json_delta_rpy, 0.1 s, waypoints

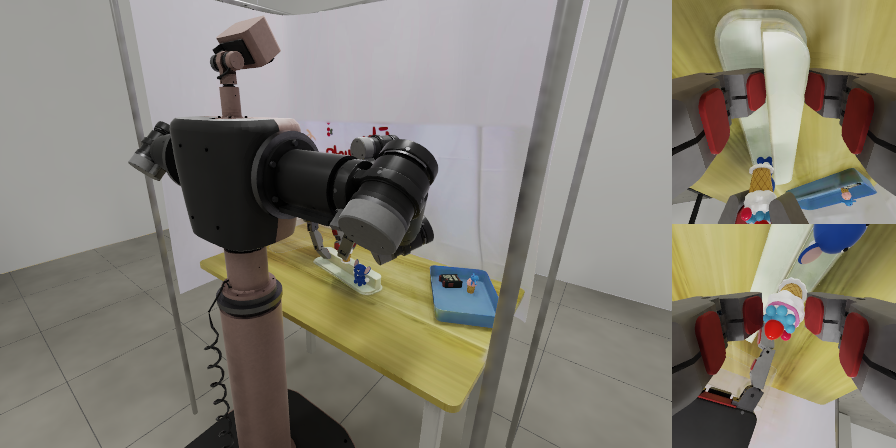R 389 -8 101, 12 44 -89, -95 -21 -23, 38. L 450 105 32, 1 -35 -94, 97 -23 10, 37. Camera -414 -637 572, 72 61 -34, 64 -76 0

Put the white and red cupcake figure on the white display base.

{"right": {"position": {"x": -7.0, "y": 5.6, "z": -8.7}, "rotation": {"roll": -0.6, "pitch": 0.0, "yaw": 1.6}, "grip": 0.35}, "left": {"position": {"x": -0.8, "y": 0.8, "z": -0.8}, "rotation": {"roll": 0.0, "pitch": 0.2, "yaw": 0.2}, "grip": 0.34}}
